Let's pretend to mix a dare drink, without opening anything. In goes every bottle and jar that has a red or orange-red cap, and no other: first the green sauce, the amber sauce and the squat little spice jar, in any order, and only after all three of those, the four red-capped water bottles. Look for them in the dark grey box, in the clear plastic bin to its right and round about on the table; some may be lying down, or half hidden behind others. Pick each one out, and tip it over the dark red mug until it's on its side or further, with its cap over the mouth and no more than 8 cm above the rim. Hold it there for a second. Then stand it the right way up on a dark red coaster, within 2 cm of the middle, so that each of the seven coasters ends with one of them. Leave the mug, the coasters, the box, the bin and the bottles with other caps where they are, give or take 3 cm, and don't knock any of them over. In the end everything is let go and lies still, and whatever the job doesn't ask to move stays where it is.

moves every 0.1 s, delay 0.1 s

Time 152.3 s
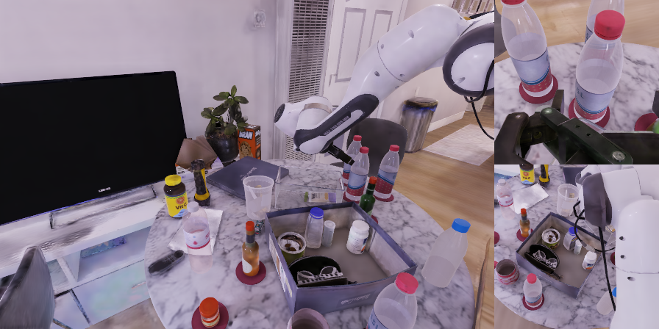C527 R595606456579558520525498403088e604509358

R497478499502500500500
R498486498
R499490497
R500492496
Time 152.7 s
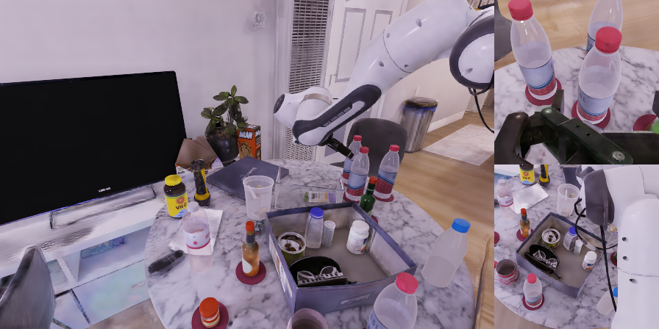C527 R594601456579559520525500403088e605507357

R500492496
R500492496
R500492496
R500492496
R502493496
R503495497
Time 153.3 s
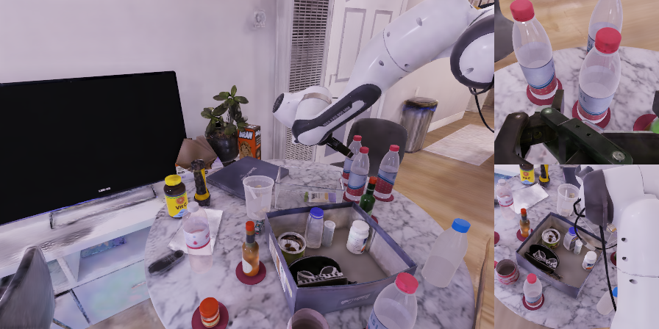C527 R593600456579558521525500403088e604507356

R503498497
R503500498
R503501499
hold
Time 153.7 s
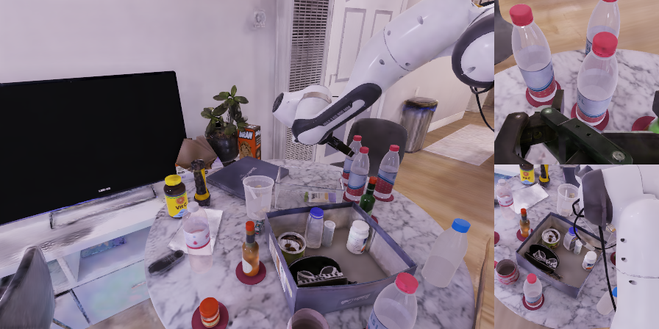C527 R594599455579557521525500403088e604506356

hold
hold
hold
hold
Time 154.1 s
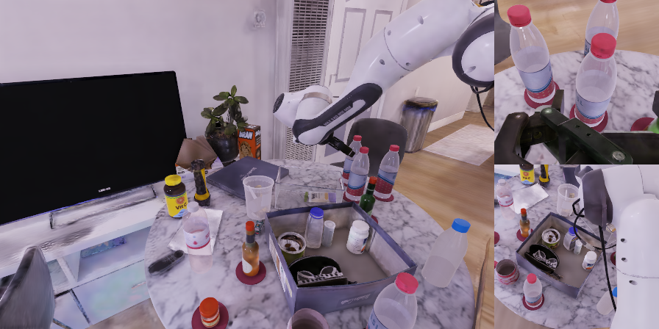C527 R594599455579557520525500403088e604506356

hold
hold
hold
hold
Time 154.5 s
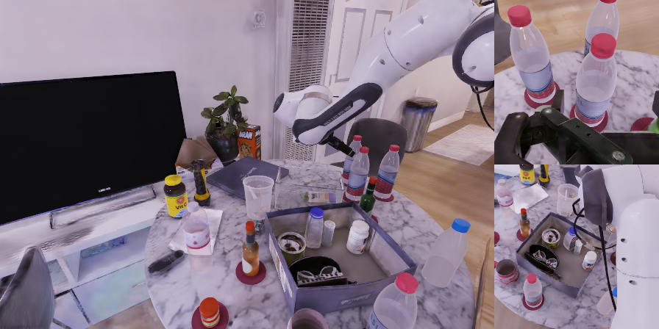C527 R594599455579557520525500403088e604506356

hold
hold
hold
hold
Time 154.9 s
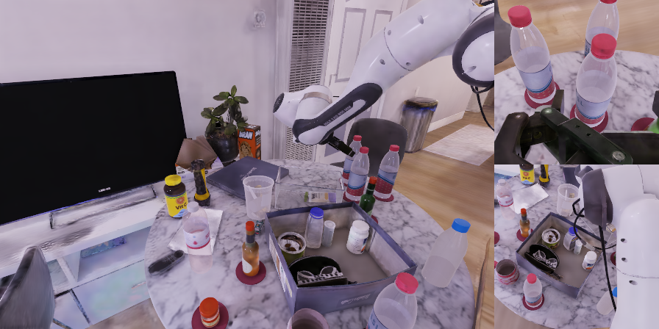C527 R594599455579557520525500403088e604506356

hold
hold
hold
hold
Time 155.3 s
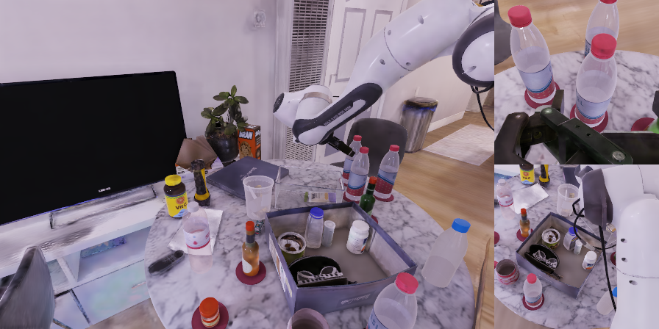C527 R594599455579557520525500403088e604506356

done
